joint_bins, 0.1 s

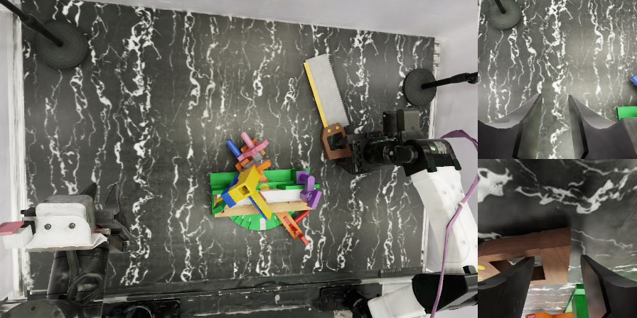R joints 3 132 107 -67 0 85, 432 -242 19, -3 0 -100, -99 -15 3, 50. L joints 0 75 81 -36 -1 0, 383 304 300, 86 0 -50, 0 -100 0, 27. Camera 458 179 723, -6 -18 -98, 2 -98 18

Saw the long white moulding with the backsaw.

128 128 128 128 128 128 129 128 128 128 128 128 128 79
